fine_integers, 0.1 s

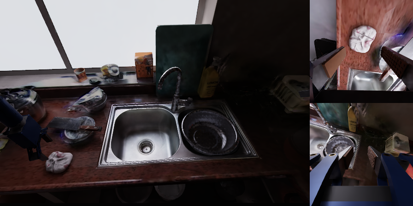R 395 -509 368, 67 5 -74, 26 -95 17, 33. L 329 446 117, 5 0 -100, 96 27 5, 74. Base. Camera 17 -2 674, 73 0 -68, 0 -100 -1
39533,-50902,36850,28325,4715,11160,3335,32944,44567,11676,18664,24748,504,7414,0,0,0

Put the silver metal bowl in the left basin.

40895,-49477,35038,29276,4054,10791,3484,32944,44568,11670,18659,24750,507,7540,0,2,6
